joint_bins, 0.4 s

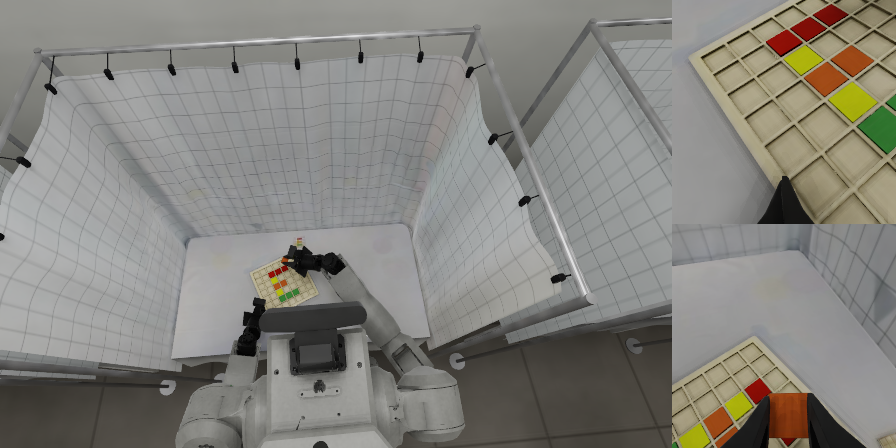R joints -6 -12 32 97 4 -25 43, 504 134 126, 29 86 -43, 95 -31 1, 22. L joints -38 14 -1 -118 -1 26 7, 358 239 19, 78 -13 -62, -24 -96 -11, 0. Camera 37 -30 1355, 44 -3 -90, -7 -100 0

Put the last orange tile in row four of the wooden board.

101 121 150 111 140 141 170 45 128 128 128 128 128 128 128 0
